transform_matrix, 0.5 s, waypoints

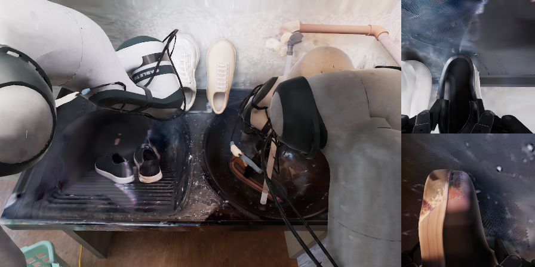R 485 -208 -172, -25 32 -91, 71 -58 -40, 89. L 661 161 100, 67 -12 -74, 13 99 -5, 52. Camera -2 7 707, 61 -2 -79, -1 -100 2
right matrix: 0.659 0.708 -0.253 0.485 0.748 -0.581 0.322 -0.208 0.081 -0.401 -0.912 -0.172; gripper: 0.089
left matrix: -0.735 0.125 0.666 0.661 0.058 0.991 -0.123 0.161 -0.675 -0.052 -0.736 0.100; gripper: 0.052

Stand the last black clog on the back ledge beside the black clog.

right matrix: 0.661 0.711 -0.240 0.491 0.745 -0.583 0.324 -0.210 0.091 -0.393 -0.915 -0.167
left matrix: -0.737 0.129 0.664 0.663 0.060 0.990 -0.125 0.160 -0.673 -0.052 -0.737 0.097; gripper: 0.012
